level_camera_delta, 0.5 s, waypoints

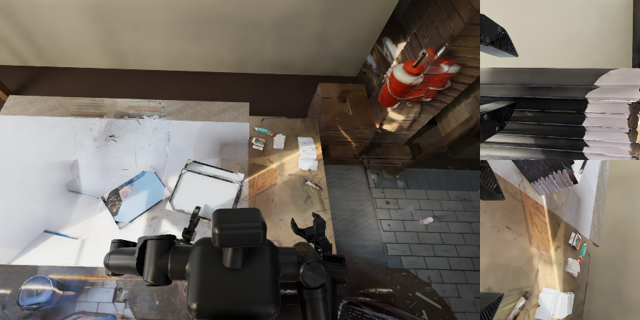R 336 1272 361, -21 55 81, 97 -1 26, 103. L -188 1339 405, 29 1 96, -1 100 -1, 58. Camera 1538, 2 88 47, 100 -2 0

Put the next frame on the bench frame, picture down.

L500500500500500500442
